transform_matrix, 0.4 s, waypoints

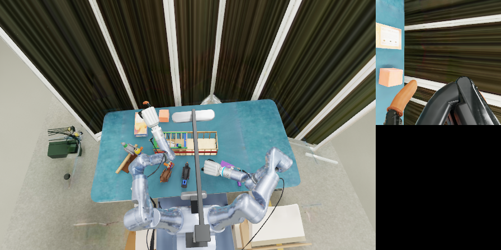R 302 -124 102, -1 -2 -100, 21 98 -2, 65, tips -43 82 127, -59 136 143, -43 77 79, -57 76 66, -73 78 57. L 597 252 375, 84 25 -47, 48 5 88, 65, tips 17 83 131, 33 143 143, 30 84 80, 44 81 69, 59 84 56. Camera -103 22 1354, 51 -1 -86, -6 -100 -2
right matrix: -0.977 0.211 -0.006 0.302 0.211 0.977 -0.020 -0.124 0.001 -0.021 -1.000 0.102; gripper: 0.065; thumb: -0.043 0.082 0.127; index: -0.059 0.136 0.143; middle: -0.043 0.077 0.079; ring: -0.057 0.076 0.066; little: -0.073 0.078 0.057
left matrix: -0.240 0.478 0.845 0.597 0.968 0.050 0.247 0.252 0.076 0.877 -0.474 0.375; gripper: 0.065; thumb: 0.017 0.083 0.131; index: 0.033 0.143 0.143; middle: 0.030 0.084 0.080; ring: 0.044 0.081 0.069; little: 0.059 0.084 0.056

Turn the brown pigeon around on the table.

right gripper: 0.071
left matrix: -0.520 0.581 0.626 0.549 0.850 0.422 0.315 0.284 -0.081 0.696 -0.714 0.297; gripper: 0.071; index: 0.034 0.142 0.143
